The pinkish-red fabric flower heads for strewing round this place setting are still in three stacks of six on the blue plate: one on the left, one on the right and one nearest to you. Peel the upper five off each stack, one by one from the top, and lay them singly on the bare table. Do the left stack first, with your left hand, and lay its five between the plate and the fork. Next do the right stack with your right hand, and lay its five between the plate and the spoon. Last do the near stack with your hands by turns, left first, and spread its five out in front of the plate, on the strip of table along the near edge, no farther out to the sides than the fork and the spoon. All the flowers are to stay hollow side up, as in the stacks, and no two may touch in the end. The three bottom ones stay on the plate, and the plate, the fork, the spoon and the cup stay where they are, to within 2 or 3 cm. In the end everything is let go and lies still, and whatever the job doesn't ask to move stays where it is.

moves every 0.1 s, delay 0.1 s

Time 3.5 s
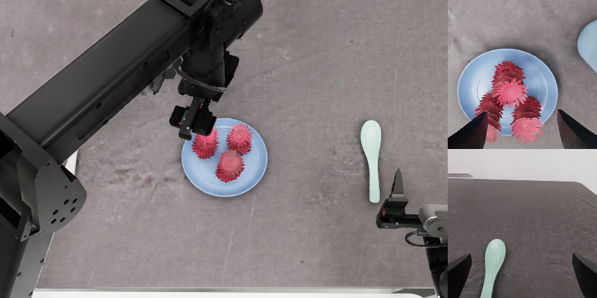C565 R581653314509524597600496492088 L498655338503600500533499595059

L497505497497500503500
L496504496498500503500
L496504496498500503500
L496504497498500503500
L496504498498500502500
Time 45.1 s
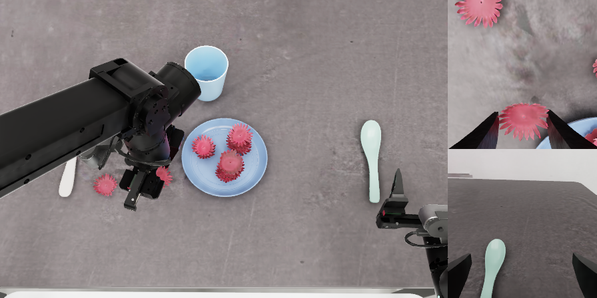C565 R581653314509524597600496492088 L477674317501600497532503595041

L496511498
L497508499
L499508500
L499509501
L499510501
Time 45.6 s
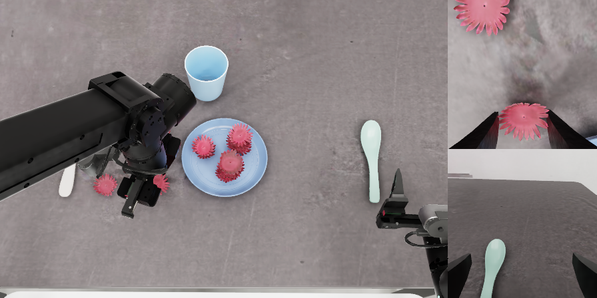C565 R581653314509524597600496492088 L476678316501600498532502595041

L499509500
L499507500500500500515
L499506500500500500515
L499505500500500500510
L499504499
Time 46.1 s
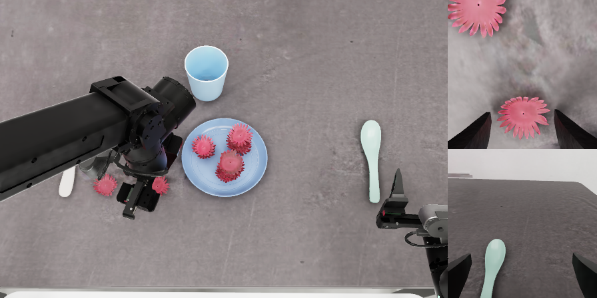C565 R581653314509524597600496492088 L476680317502600498532501595055

L499503499
L499503499
L499503500
L499502500
hold
hold
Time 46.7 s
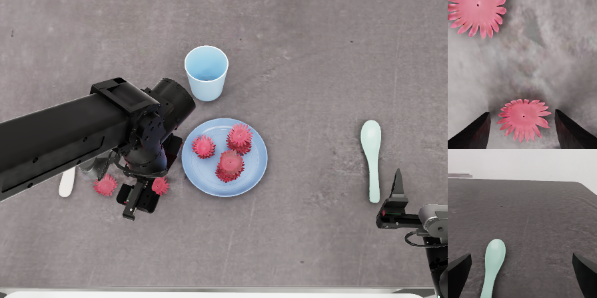C565 R581653314509524597600496492088 L476681316501600498532501595055

L500489500
L500477500
L515469512
L529468523
L532482525
L525494518
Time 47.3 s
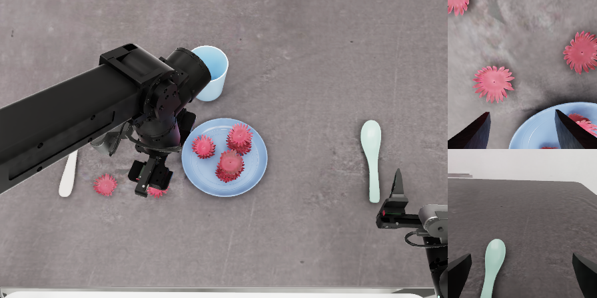C565 R581653314509524597600496492088 L485670325502600499533500594055

L519499514
L512499509
L510499507499499501505
L511500508499500501505
L510501508
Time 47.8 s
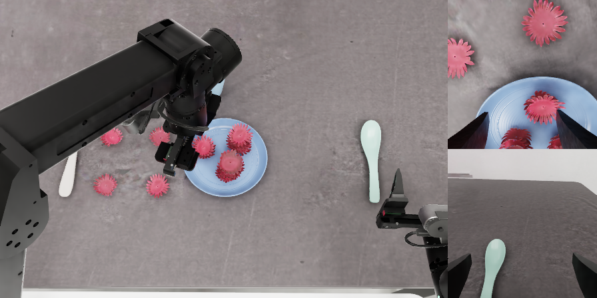C565 R581653314509524597600496492088 L492670330501600498533502594058

L508501505
L507500504
L505500503
L504502502
L504504502
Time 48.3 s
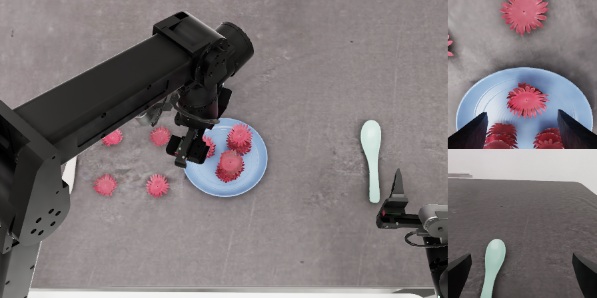C565 R581653314509524597600496492088 L495671333501600498533502594060

L504505503
L504503503
L503501502
L502499501
hold
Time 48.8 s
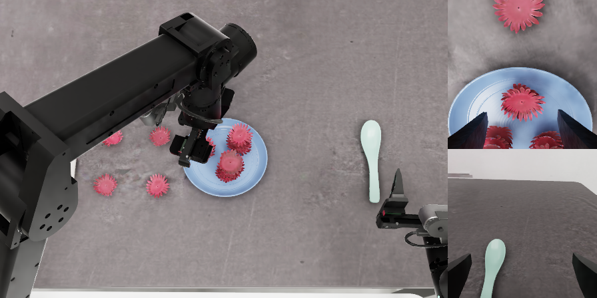C565 R581653314509524597600496492088 L496672334501600497533502594060

hold
hold
hold
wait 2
L498506499
L497511499
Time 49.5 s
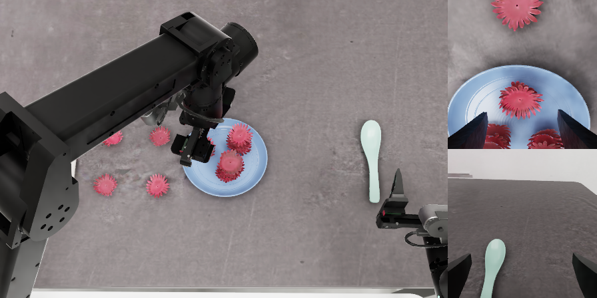C565 R581653314509524597600496492088 L497673334501600497533502594060

L497514500
L499513502
L499508502501500499472
L500504502501500499472
L500501501501500500484
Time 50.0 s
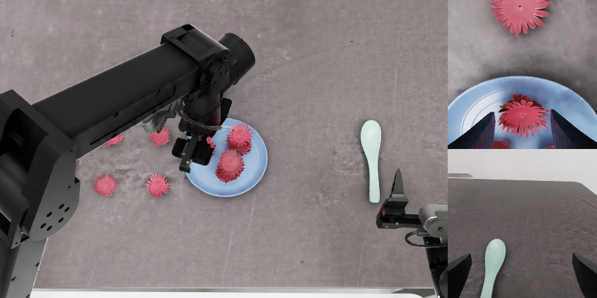C565 R581653314509524597600496492088 L496678334501600497533502595039

L499500501501500500493
L499500500500500500493
L499500500500500500494
L499494501500500500504
L499489501
L499481500
L499476500
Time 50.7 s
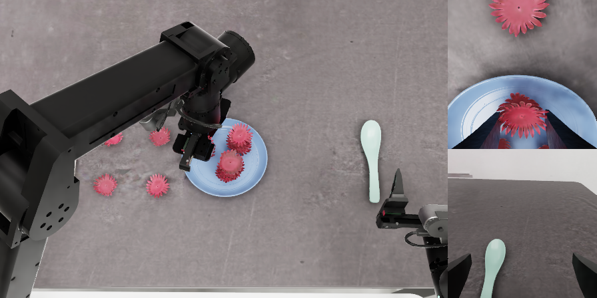C565 R581653314509524597600496492088 L496676334501600497532502595038

L499482499
L499492499
L499497499
L500498500
L500498500
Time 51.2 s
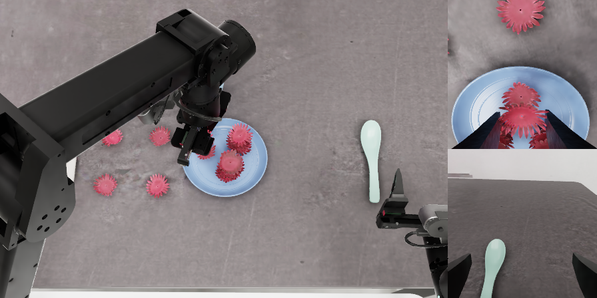C565 R581653314509524597600496492088 L496671334501600497532502595038

L500498500
L500498500
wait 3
L488500498
L476500496500499500500
L466500496501498500500
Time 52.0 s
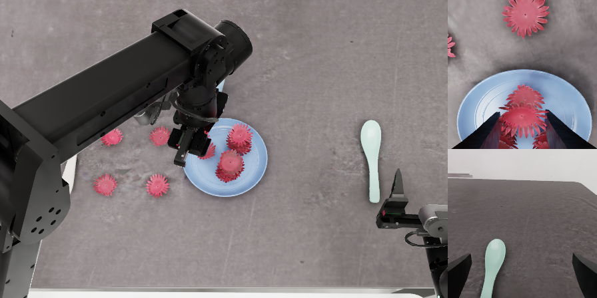C565 R581653314509524597600496492088 L491670332500600497531503595038

L464502495501498499500
L464502495501498499500
L477502498
L477505497501499500500
L473508495500499500500
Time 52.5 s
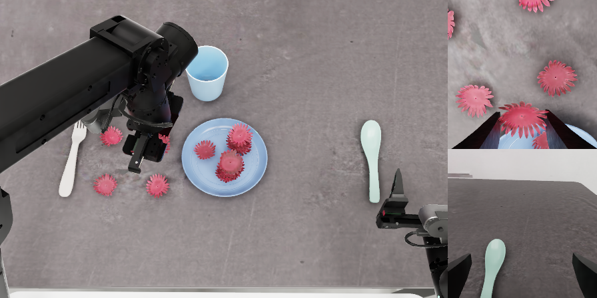C565 R581653314509524597600496492088 L477670330501600497528502596038

L471508495500498500500
L482506499
L490509500
L492513499501499499500
L492514499
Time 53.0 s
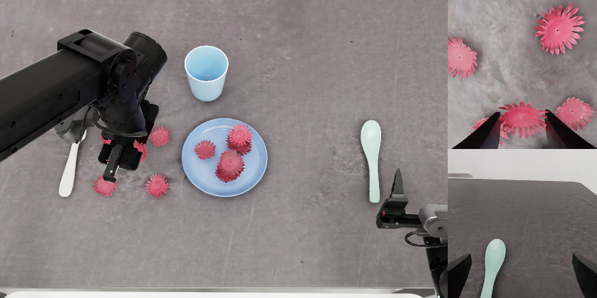C565 R581653314509524597600496492088 L467674328501600497525502597038

L494511500
L496508501
L498508501
L500508500
L501509500
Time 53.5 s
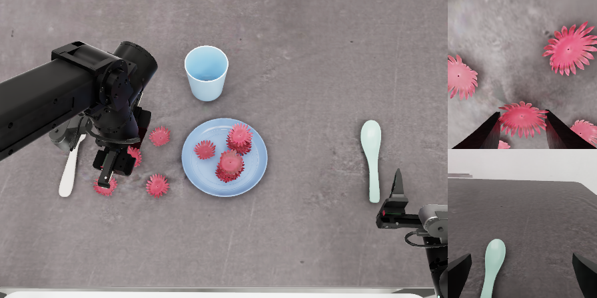C565 R581653314509524597600496492088 L465678328501600498524501597038

L500510500
L500509499499500500514
L500507499499500500512
L500505499500500500506
L500504499
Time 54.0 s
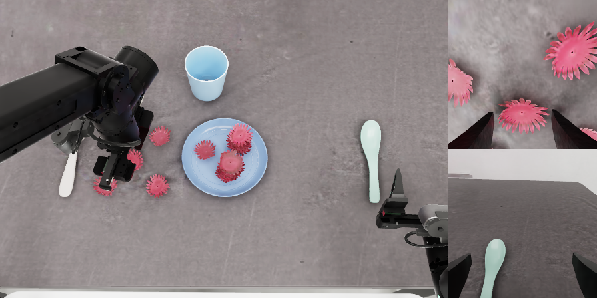C565 R581653314509524597600496492088 L465680328501600498524501597049

L500503499
L501502500
L500502499
hold
hold
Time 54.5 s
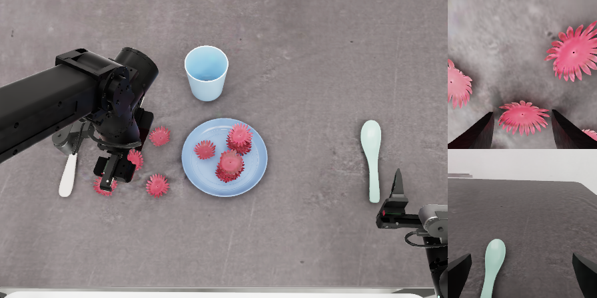C565 R581653314509524597600496492088 L465681328501600498524501597049

R495499502495501501495 L500499500
R490499503491502502495 L500497500
R484495506489504503493 L500494500
R478494509488505503500 L500491500
R474494511487506504494 L501488501
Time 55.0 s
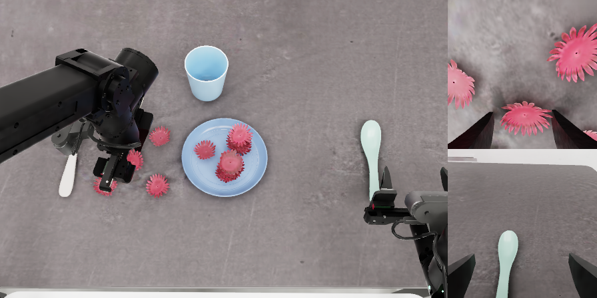C565 R574654316507537592600496494080 L465680328501600498524502597049

R472494512486507505500 L500486500
R470497512484507505494 L499484499500502500500
R470499511482507505495 L498483498500505500500
R470501510481507504493 L497482496500510500500
R469502510480506504495 L495482494500513500500
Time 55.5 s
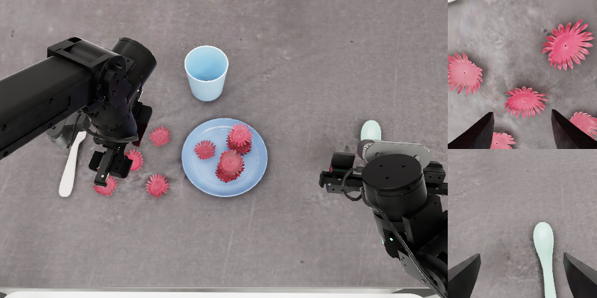C565 R556651323510563577599500487070 L465673327501600498530502596049

R470503509480506504494 L492484493500515500500
R468504508479505505495 L491485492500516500500
R468505507478505504493 L490487490500517500500
R468506507478505504495 L490489488500519501500
R468507506478505504495 L489491488500520501500
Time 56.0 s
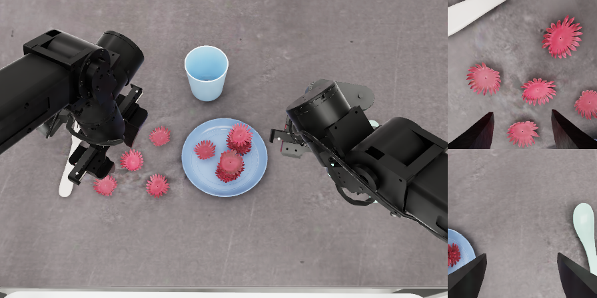C565 R539652329509585551598501480059 L461667323501600498552501585049

R468508506478504504500 L489492489500520501500
R469508506479504503500 L488493490501521500500
R471508505479504502500 L489494489501522500500
R475508504480504502500 L490494490501522501500
R478509502480504502500 L491495491500522501500
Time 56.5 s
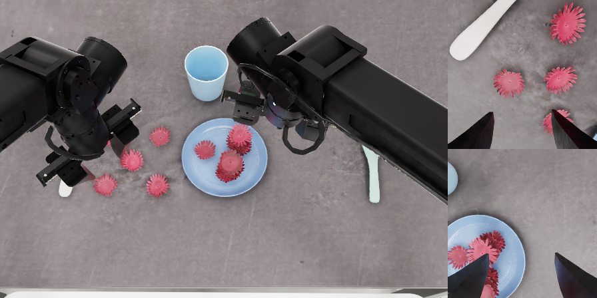C565 R524653334505597525597502475057 L457664318501600499575500566049

R482508502482504501500 L491496492500522501505
R485508501483503501500 L491496492501522500505
R494506498488502500500 L494497495501515500500
R497506497490502499500 L495497496501515500500
R494505499491502499500 L494497495501518500500
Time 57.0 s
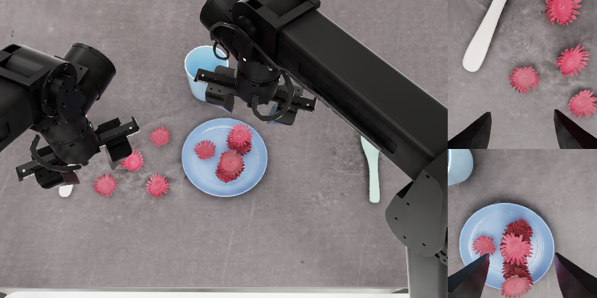C565 R514655336500600503595500470057 L454663314500600499592500539054

R496507499493501499500 L495497496501513500500
R499507497495501498500 L496498496501514500500
R499505498497501497500 L495498495501517500500
R500504499498501498500 L495497495501520500500
R502505497498500498500 L495497496501520500500
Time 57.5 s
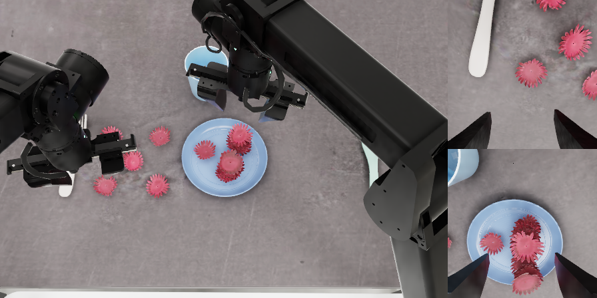C565 R511655337499600499595500469057 L451662312500600500599500514054

R503505497498500498500 L496497496500519500500
R503504498498500498500 L496497496500518500500
R503503498498500498500 L496498497501518500500
R503503498498500498500 L497498497501517499500
R503504498 L498498498501515499500
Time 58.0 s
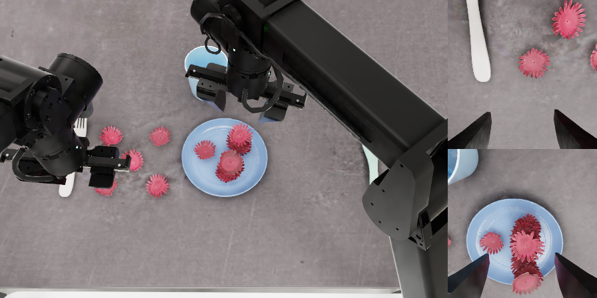C565 R511656337500600498595499469057 L449662310499600500599501486054

R502503499 L499498499501514499500
L500498500501508499500
L500498500500504499500
hold
hold
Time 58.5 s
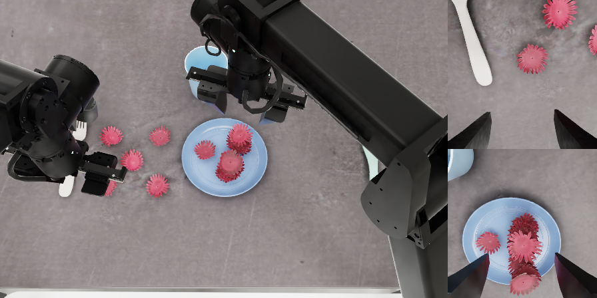C565 R512657336501600497595498469057 L449662309499600500597501475054

L501499501
L502499501
L502499501
hold
R499504498
R499507497
R497506497
R495503498
